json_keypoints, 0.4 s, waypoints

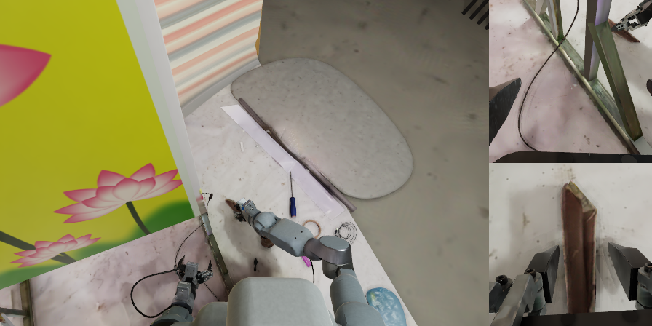R 565 67 21, 48 39 -79, 63 -78 0, 45. L 290 219 224, 80 -10 -60, -14 -99 -2, 101. Camera 27 60 1549, 46 -1 -89, 1 -100 2
{"right": {"points": [507.0, 20.5, 115.1, 544.3, 92.0, 20.6, 585.0, 41.8, 20.7]}, "left": {"points": [194.5, 231.3, 296.0, 281.6, 159.3, 223.0, 298.5, 279.5, 225.6]}}

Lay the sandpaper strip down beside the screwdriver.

{"right": {"points": [508.1, 20.1, 100.7, 544.6, 91.8, 5.8, 586.3, 40.8, 6.2]}}
